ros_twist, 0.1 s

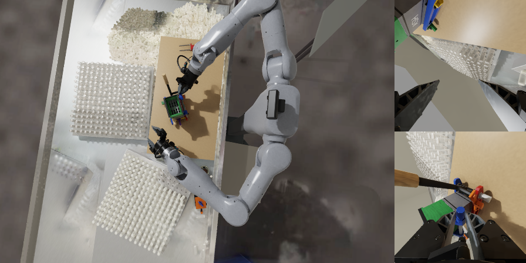R 454 -90 188, 43 64 -63, -65 -26 -71, 16. L 588 148 220, 72 -57 -40, 33 78 -53, 81. Camera 334 175 1167, 1 -7 -100, -99 -10 0

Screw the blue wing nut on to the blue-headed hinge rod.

right_twist: {linear: {x: 0.000, y: 0.000, z: 0.000}, angular: {x: 0.00, y: 0.00, z: 0.00}}
right_gripper: {position: 0.000}
left_twist: {linear: {x: -0.020, y: 0.222, z: -0.083}, angular: {x: 0.41, y: 0.65, z: 0.56}}
left_gripper: {position: 0.082}
